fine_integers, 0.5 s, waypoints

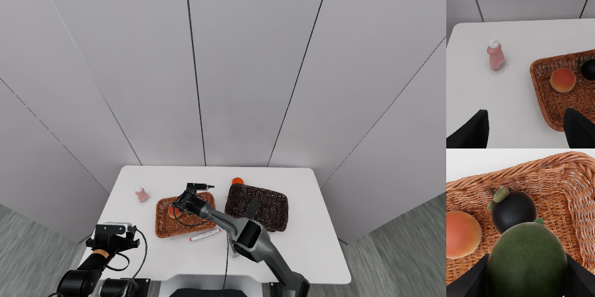R 324 95 136, 32 5 -95, 0 -100 -5, 54. L 170 308 281, 79 1 -62, 0 -100 -2, 64. Camera -64 -50 1000, 66 0 -75, 1 -100 1
32428,9512,13599,-30492,160,-4939,5384,16977,30788,28145,-28133,130,-13644,6445

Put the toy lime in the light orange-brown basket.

29538,13575,8548,-30592,-342,-4883,1361,16987,30755,28142,-28113,121,-13618,6456
